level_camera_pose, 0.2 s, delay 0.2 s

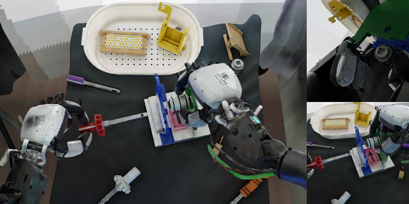R 49 731 288, -66 75 6, 22 26 -94, 32, tips 14 102 80, 16 45 85, 20 76 14, 36 76 4, 53 77 -6. L -171 760 238, 89 35 27, -23 -17 96, 18, tips 43 -92 60, 38 -47 63, 22 -65 6, 36 -66 -10, 51 -64 -22. Camera 843, -2 93 37, 100 2 0
R512683322434575506522526406032t500500500i500500500m500500500r500500500l500500500 L457690309589535527477483596018t500500500i500500500m500500500r500500500l500500500

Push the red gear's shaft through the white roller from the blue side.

R512683322434575506522526406000 L460690312590535526479482596000
